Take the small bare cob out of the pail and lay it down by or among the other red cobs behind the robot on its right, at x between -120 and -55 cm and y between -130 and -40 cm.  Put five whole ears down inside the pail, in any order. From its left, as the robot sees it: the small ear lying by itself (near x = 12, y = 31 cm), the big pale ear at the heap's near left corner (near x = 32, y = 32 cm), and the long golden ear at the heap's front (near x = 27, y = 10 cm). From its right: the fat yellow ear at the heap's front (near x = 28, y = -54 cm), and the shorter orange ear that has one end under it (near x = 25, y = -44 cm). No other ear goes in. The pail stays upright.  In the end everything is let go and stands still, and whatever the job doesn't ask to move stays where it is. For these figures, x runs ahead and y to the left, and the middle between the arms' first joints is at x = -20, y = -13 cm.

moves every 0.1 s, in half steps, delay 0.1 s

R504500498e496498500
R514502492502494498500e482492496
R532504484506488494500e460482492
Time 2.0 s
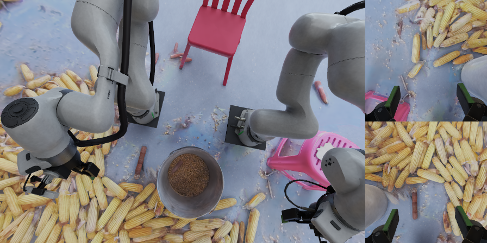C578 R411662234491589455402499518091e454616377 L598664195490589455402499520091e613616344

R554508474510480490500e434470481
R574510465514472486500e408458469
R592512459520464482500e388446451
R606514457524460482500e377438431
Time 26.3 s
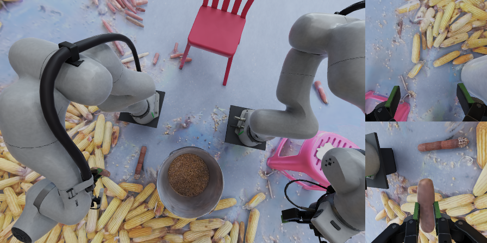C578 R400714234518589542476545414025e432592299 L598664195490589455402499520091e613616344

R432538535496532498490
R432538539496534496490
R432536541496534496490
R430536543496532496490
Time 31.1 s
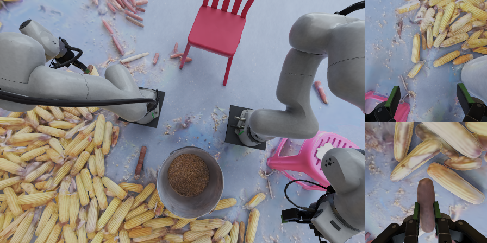C578 R351746382526595486418530549025e385613308 L598664195490589455402499520091e613616344

R477536606506516514490
R477536608506516514490
R479538608506514514490
R481540610506514516490
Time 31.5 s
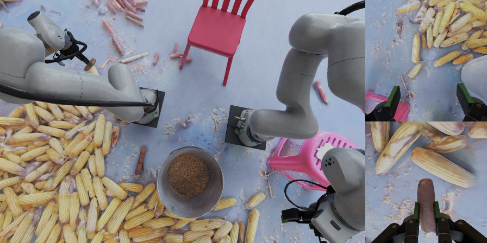C578 R351750398521597488423524559025e379618316 L598664195490589455402499520091e613616344

R481540610506514516490
R481540610508514516490
R481540610508514514490
R481542608508514514490
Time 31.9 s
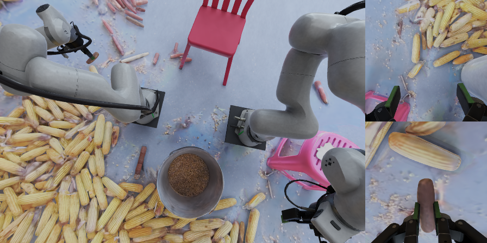C578 R352754412515598489428518567025e375623325 L598664195490589455402499520091e613616344

R483542610506514514490
R483544610506514516490
R483546612506514516490
R483550610508514516490
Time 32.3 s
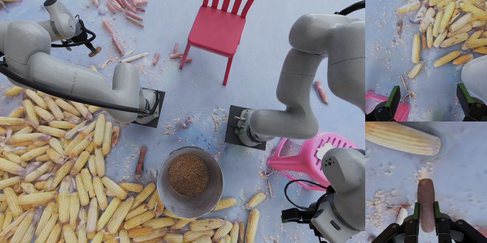C578 R353757424511599492433513573025e373628332 L598664195490589455402499520091e613616344

R483552608508512516490
R483564602508512514490
R483574596506510514490
R485584590506510512490
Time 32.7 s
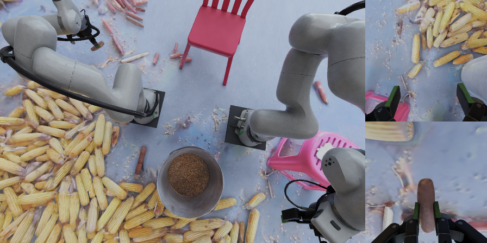C578 R353762440504600495440507580025e372636343 L598664195490589455402499520091e613616344

R485596576504508512490
R486600562504506510490
R484596548504504508490
R482586538504502508490
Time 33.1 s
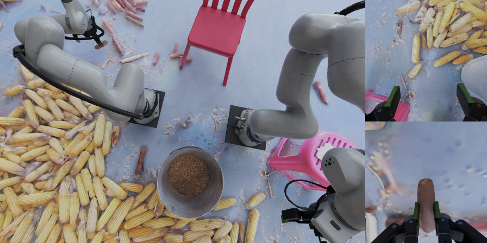C578 R354773449502600497445504583025e371645351 L598664195490589455402499520091e613616344

R482566530502500508490
R482556522502500508490
R482548518500500508490
R484546516500500508490
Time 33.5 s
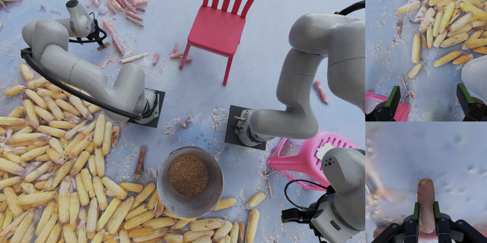C578 R354780451502600498445503583025e371651354 L598664195490589455402499520091e613616344

R486544514500500508490
R488544514500500508490
R488542512500500508490
R488542512500500508490
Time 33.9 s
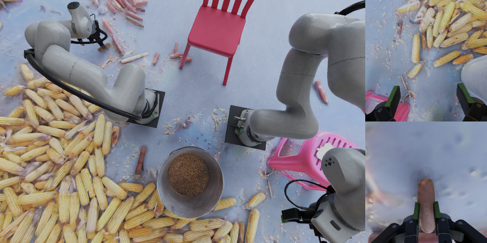C578 R353784452502600498445503583025e370654355 L598664195490589455402499520091e613616344

R488540512500502508490
R488534510500502508490
R488528510500502508490
R488524510500502508490
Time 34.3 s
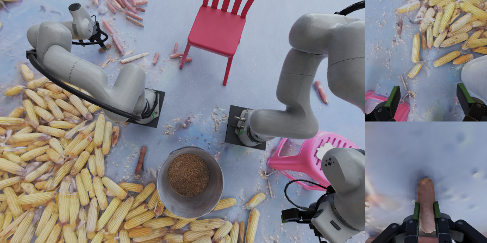C578 R353786452502600498445503583025e370656356 L598664195490589455402499520091e613616344

R488522508500502508490
R488522508500502508490
R492520508500500508490
R496514506
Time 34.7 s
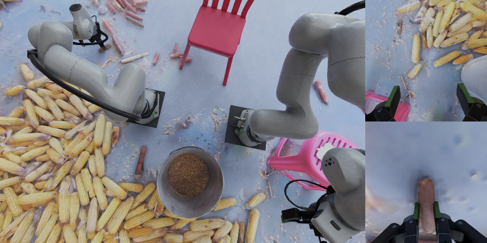C578 R352788453500600498446502584025e371657357 L598664195490589455402499520091e613616344

R498508504
hold
hold
hold
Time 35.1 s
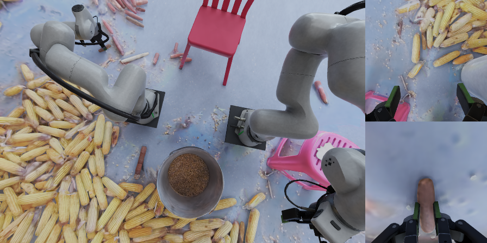C578 R352789454498600498446501584025e371658359 L598664195490589455402499520091e613616344

hold
hold
hold
hold
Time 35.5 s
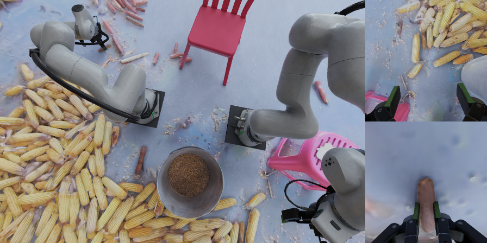C578 R352789454498600498445501583025e371658359 L598664195490589455402499520091e613616344

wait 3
R502498498500500498531
R502498498500500498531
R502498498500500498531
R502496498500500498522
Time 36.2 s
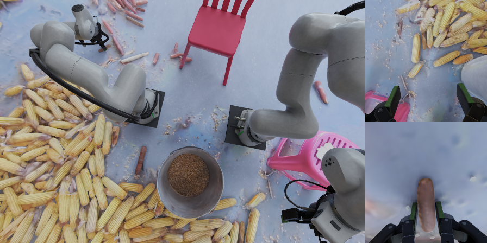C578 R352789454498600498445501583038e371658359 L598664195490589455402499520091e613616344

R502468496500500498513
R502438496
R500396476500498498500
R498362452496494496500
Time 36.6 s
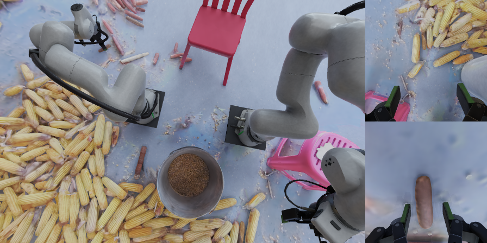C578 R351787455498600500444499583056e371656357 L598664195490589455402499520091e613616344

R495360408492488494500
R493372374488484492500
R501414386488488494500
R507444386488488494500
